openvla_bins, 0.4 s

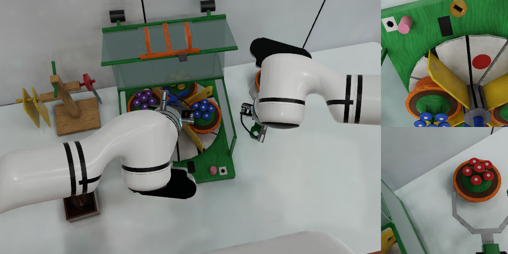R 152 -21 782, 11 5 99, 94 31 -12, 18. L -34 -38 743, 6 -22 97, -99 -10 4, 0. Camera 782, 0 -43 -90

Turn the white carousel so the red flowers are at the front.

127 128 128 128 127 128 0 132 126 129 128 128 128 0
